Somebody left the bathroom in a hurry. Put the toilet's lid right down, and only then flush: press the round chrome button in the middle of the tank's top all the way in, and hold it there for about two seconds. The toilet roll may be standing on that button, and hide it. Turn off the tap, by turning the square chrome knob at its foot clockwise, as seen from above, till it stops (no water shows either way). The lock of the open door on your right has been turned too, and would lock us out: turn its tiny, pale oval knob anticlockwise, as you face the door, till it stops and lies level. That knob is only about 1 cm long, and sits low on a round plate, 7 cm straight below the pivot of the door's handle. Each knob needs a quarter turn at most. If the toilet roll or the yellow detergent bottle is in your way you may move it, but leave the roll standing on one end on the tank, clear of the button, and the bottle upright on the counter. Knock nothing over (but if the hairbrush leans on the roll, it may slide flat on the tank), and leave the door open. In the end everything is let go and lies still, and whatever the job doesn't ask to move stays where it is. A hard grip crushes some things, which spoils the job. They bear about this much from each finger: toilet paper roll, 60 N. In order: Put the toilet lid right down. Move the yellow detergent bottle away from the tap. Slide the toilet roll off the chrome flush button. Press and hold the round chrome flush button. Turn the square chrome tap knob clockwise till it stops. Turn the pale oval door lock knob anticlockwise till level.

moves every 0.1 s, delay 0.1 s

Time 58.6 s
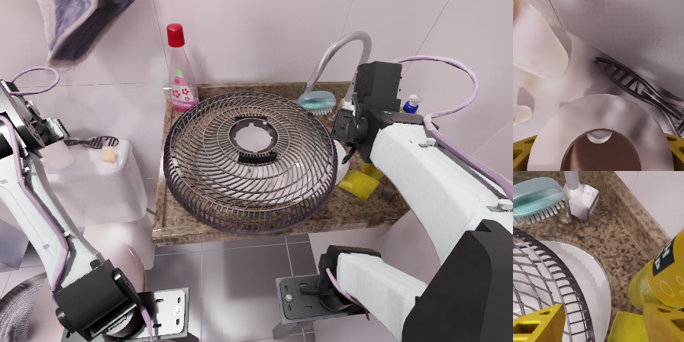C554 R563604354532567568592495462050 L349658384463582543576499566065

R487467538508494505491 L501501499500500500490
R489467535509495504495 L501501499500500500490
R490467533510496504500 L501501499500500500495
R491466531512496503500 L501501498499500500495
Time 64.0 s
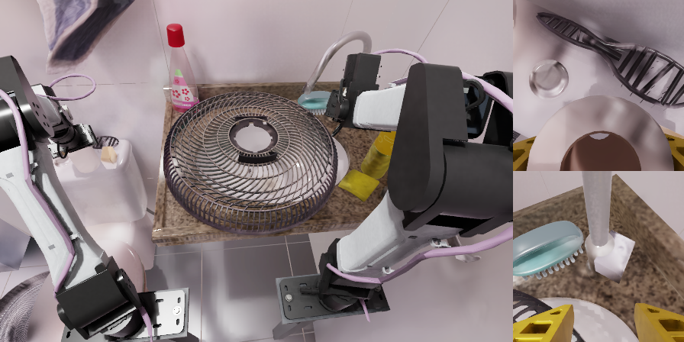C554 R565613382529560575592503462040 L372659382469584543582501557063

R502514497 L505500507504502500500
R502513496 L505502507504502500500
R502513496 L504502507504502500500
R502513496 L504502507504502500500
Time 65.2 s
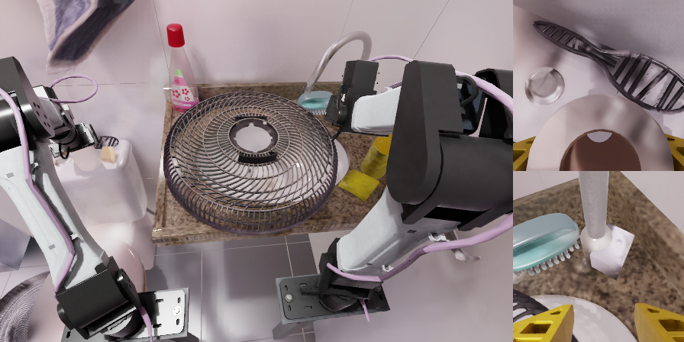C554 R566616381530560574593501462040 L372659384468582547583500556063

L503502500
L502501499
L502502498
L502502498
L501501498499499499532
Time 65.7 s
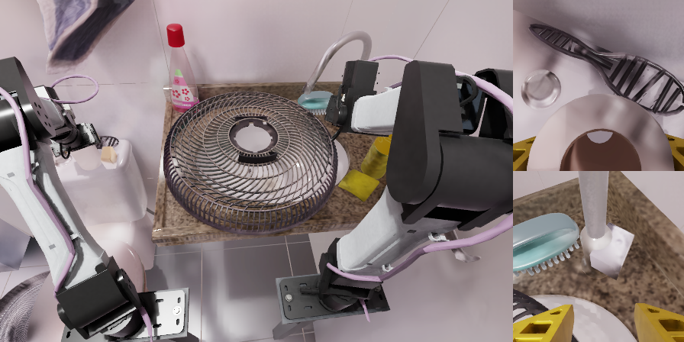C554 R566616381530560574593501462040 L372659384469582548583500555063

L501501498499499499532
L500500498499499500520
L495494500
L492490502502498502500
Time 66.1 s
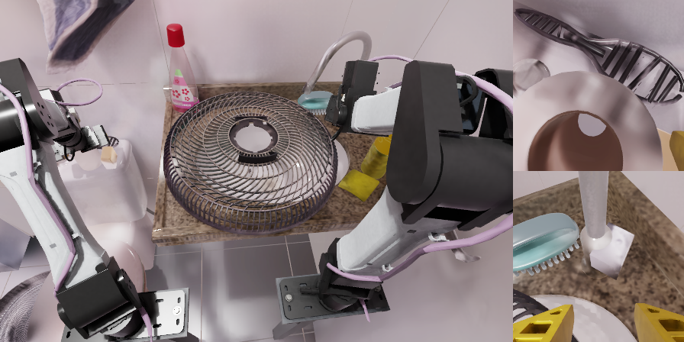C554 R566616381530560574593501462040 L375662383471584546584499554094

L492490502502498502500
L496484499502499502500
L499477495502499502500
L504465488
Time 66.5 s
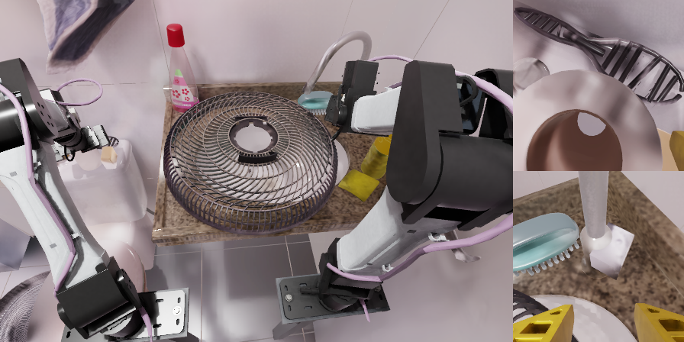C554 R566616381530560574593501462040 L375662383472584546584499554094

L506451485503499503500
L502449491504499504500
L492450493503505504495
L485457491500510503495
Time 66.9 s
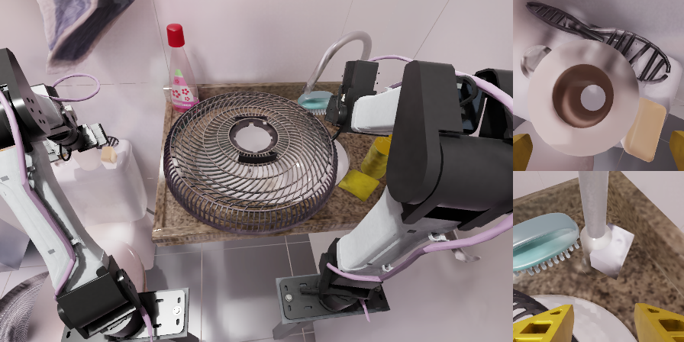C554 R566616381530560574593501462040 L378653378471584546584499554093

L474473490496517501490
L462479496495522501490
L456483506496526502490
L460498506493529501490
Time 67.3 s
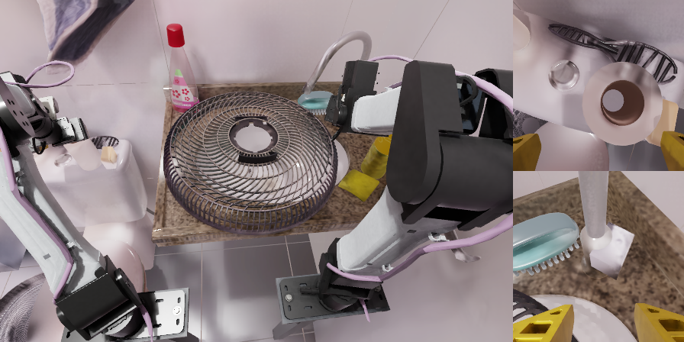C554 R566616381530560574593501462040 L368644377475584548590501544080

L470519501489530498490
L475528499488530497490
L488523497491523496490
L494527498494518496490
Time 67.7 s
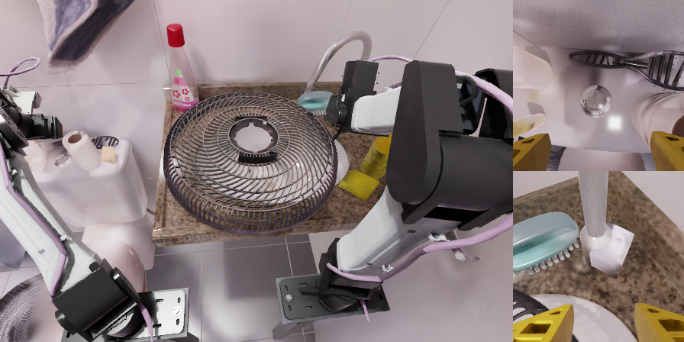C554 R566617381530560574593501462040 L353647380484587547597506522066

L498531501496513496490
L496531507498510498490
R502503502501499500500 L496538506499507498490
R504506503501497500500 L497541506499505498490
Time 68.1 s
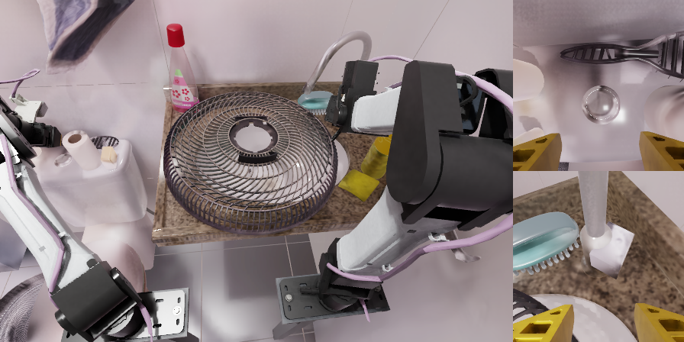C554 R566617381530560574593501462040 L351657381491589544599505511051

R506508505502496500500 L495539508501504499490
R509510511503493500500 L497536507501503499490
R509509515505491500500 L499529504502502499490
R508508518505490499500 L499521505503502500490
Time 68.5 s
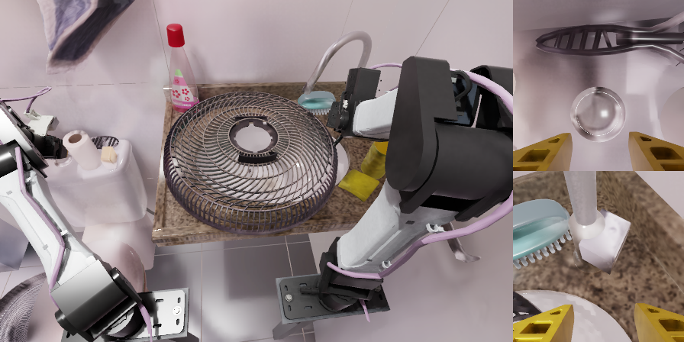C554 R568621381529562573593500463040 L351669382494591542600503509038

R504503519505491499500 L497514507504502501490
R501497521506493499500 L497512507504502502490
R500492522506494499500 L499512506503502501490
R501487521507496499500 L499508506503502501490
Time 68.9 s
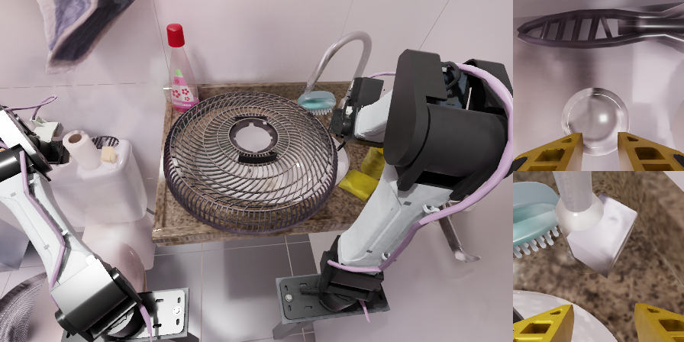C554 R571628383524563574595500469040 L351676382494591542600503509021

R501486518506497499500 L500508504502502500490
R501487516506498499500 L501509502501502500492
R501487517506498499500 L502510501501502500494
R501487517505498499500 L502511501500502500495
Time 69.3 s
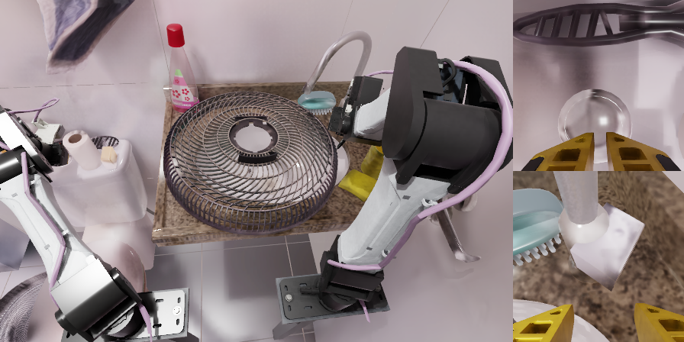C554 R571628386523562575595500470040 L351678382494590542600503509008

R500487516505498500500 L502511500
R500486514505498500500 L503511499
R500488511505498500500 L502511499
R499489510504497500500 L502511499
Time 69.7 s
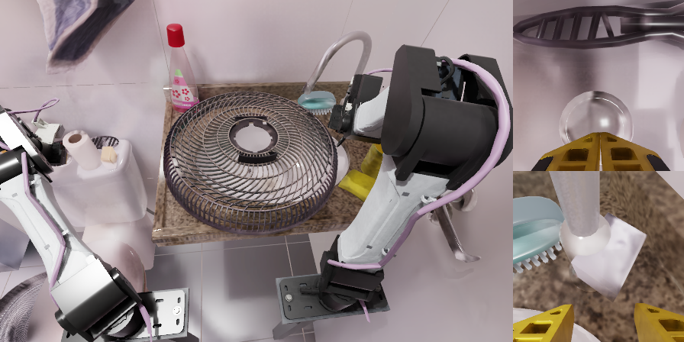C554 R571628388524561575595501470040 L351678382493590543600503509000

R499489510504498500500 L503511499
R500489510504498500500 L503511499
R500490509504498499500 L503511498
R500493506503499499500 L503511497
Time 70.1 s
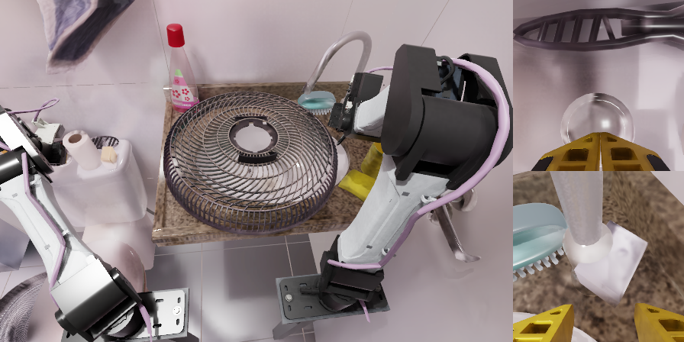C554 R571627388523561576595501470040 L350678383493590543600504508000

R501496503 L504511497
R501498501 L504511496
L504511496
L505511495498500498500
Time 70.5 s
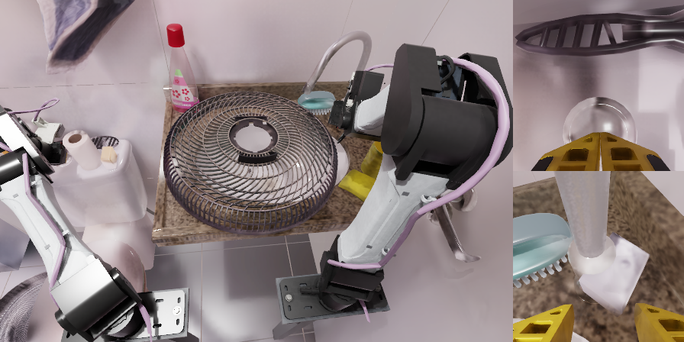C554 R571625390523559578596501471040 L350678383493589544600505507000

L505511495498500498500
L505511495498500498500
L508519490496499497500
L509526487494499496500
L510528486494499496500
L512533483493499496500
L513534481492499495500
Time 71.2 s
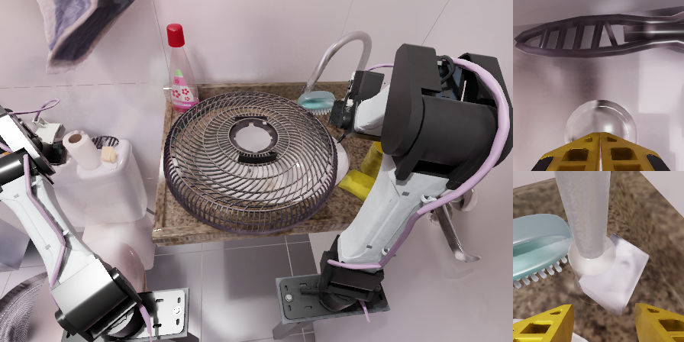C554 R571625390523559578596501471040 L350678384493589544600505507000

L514536479491498495500
L515538478490498495500
L515541477490498494500
L516542476490498494500
L517544474489498494500
L518547473488498494500
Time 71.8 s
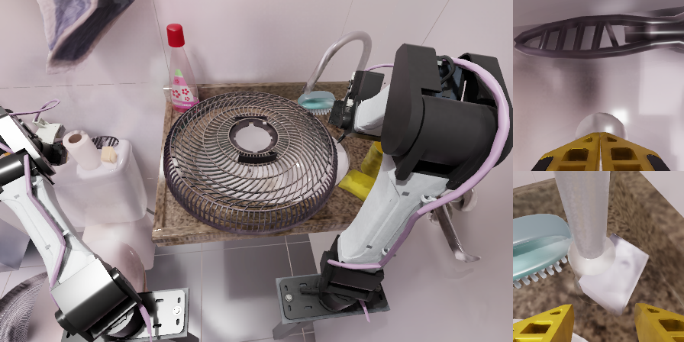C554 R571625390523559578596501471040 L350679384493589545600505507000

L518547473488498494500
L518547473488498494500
L518547473489498494500
L518547472488498494500
L518547472488498494500
L518547472488498493500
L518547472488498493500
L518547472488498494500
L519547472488498493500
L519547472488498493500
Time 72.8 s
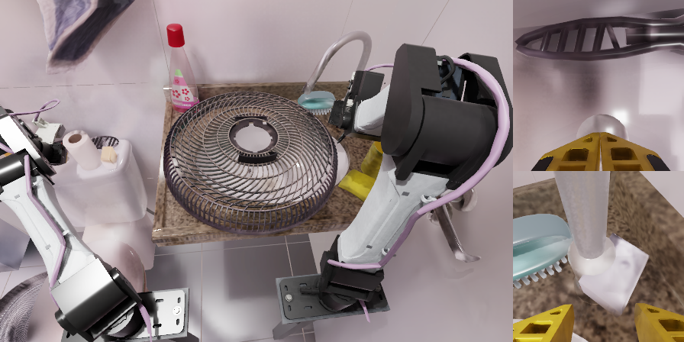C554 R571625390523559578596501471040 L349679384492589545600505507000

L519547472488498493500
L519547472488498493500
L519547472488498493500
L519547472488498493500
L519547472488498493500
L519547472488498493500
L519547472488498493500
L519547472488498493500
L519547472488498493500
R494500501 L515535479491499494500
R489500502 L510522485493499495500
R482500504501496503500 L506509490496499496500
R477499504501494504500 L502496495498500498500
R476499504502493506500 L500488498499500498500
R470498506502489508500 L499474494499500498507
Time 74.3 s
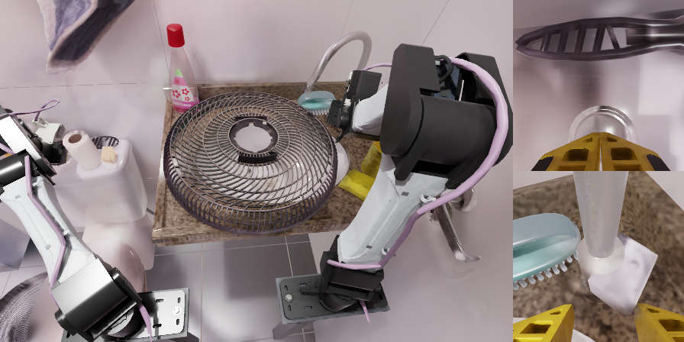C554 R570625390522559578596501472040 L349679384493589545600505507000

R463497508503485510500 L499462490499500498507
R457496509504482512500 L498454487499499498506
R453495511504479513500 L496440484500499499513
R450494512505477514500 L492427485503499502513
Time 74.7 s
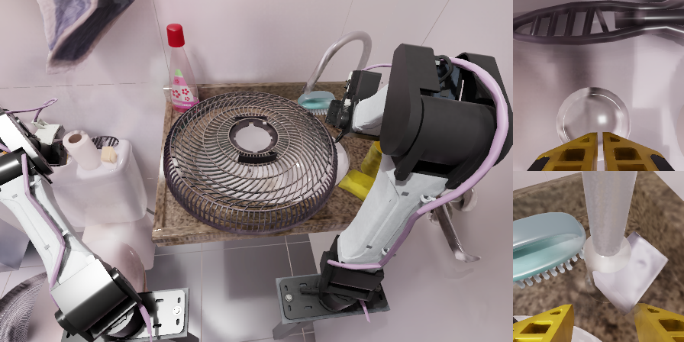C554 R568625391518559579597504474040 L351677381497591541600501506006

R455493511505480512500 L489430493505499503508
R459493511505482511500 L488430496506500504500
R472493510504488507495 L490432494506500504521
R484496508503493505495 L497432486504500502521
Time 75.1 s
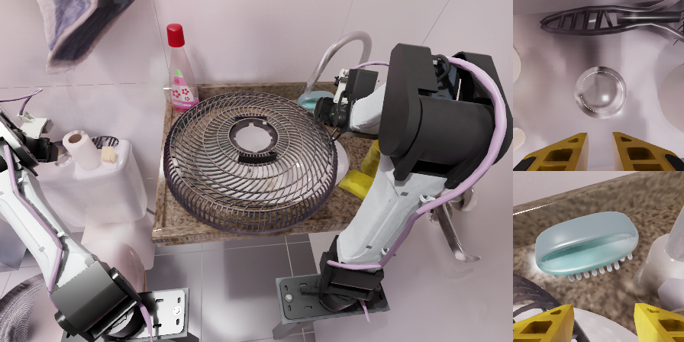C554 R559625393500557582598514490040 L350667377496591541600501507016

R491499508502496503500 L497430484504500502526
R495502507502498502500 L495428487505500503515
R501503507500501500500 L495435491505500503516
R506503506499504498500 L498445492504500502508
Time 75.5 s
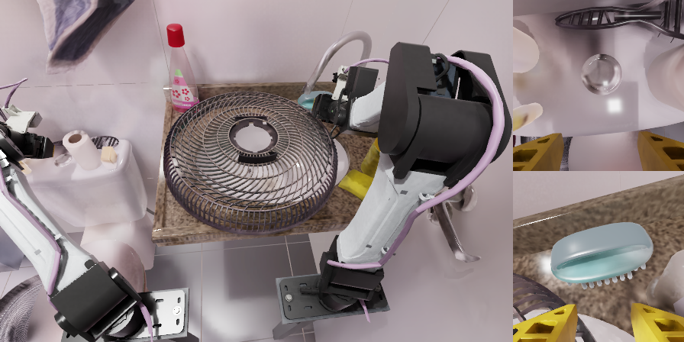C554 R556623395495555584598517495036 L350657372496591541600501507050

R510504501497506496500 L500457495504500501505
R512507494495508496500 L500465496504500501500
R512511486492509496500 L499467497504500501500
R512510481491509496500 L497466499504500502500
